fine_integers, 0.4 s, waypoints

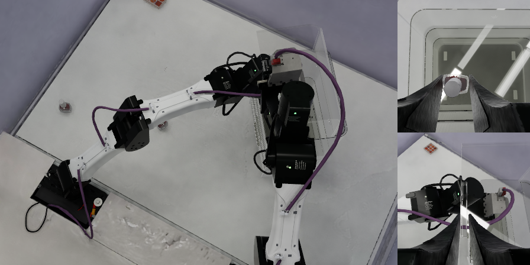R 371 -91 469, 75 56 -36, 61 -80 2, 10. L 490 -125 167, 49 -68 -54, -81 -58 0, 34. Camera -108 -178 1449, 29 16 -94, 48 -88 0
37086,-9108,46864,-22124,-7667,-15292,985,49025,-12547,16686,21593,-11061,11826,3408

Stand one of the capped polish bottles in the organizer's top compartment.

37111,-9102,46866,-22130,-7658,-15301,416,48521,-12805,15015,21959,-11154,11442,0
